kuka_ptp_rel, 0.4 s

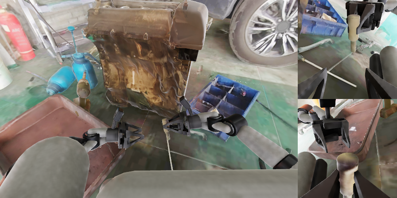R joints 5 44 -20 -117 32 25 -58, 415 -8 234, 3 97 -25, 88 -14 -45, 16. L joints 24 48 2 -120 35 19 -66, 393 100 211, 16 -97 -19, -86 -23 46, 55. Torso joints 20. Base. Camera 62 57 746, 71 1 -71, 0 -100 -2

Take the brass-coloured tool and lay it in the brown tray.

R: PTP_REL {A1 1.65, A2 -1.64, A3 0.47, A4 -0.72, A5 2.77, A6 -0.24, A7 0.98}
R: GRIP(0.0)
L: PTP_REL {A1 -0.99, A2 -1.83, A3 -1.80, A4 1.49, A5 0.49, A6 -0.76, A7 -2.23}
L: GRIP(54.7)
